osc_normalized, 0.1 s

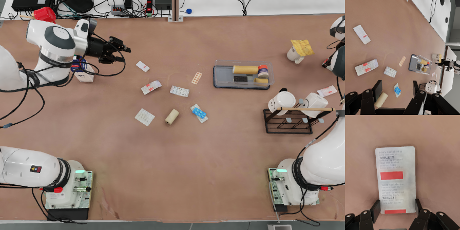R 629 -874 7, 0 1 -100, -70 72 1, 67. L 485 236 289, 20 -74 -64, 18 -61 77, 62. Camera -85 18 1038, 36 1 -93, 0 -100 -2

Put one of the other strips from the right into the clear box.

[0.000, 0.000, 0.000, 0.000, 0.000, 0.000, 0.39, 0.000, 0.000, 0.000, 0.000, 0.000, 0.000, -0.40]
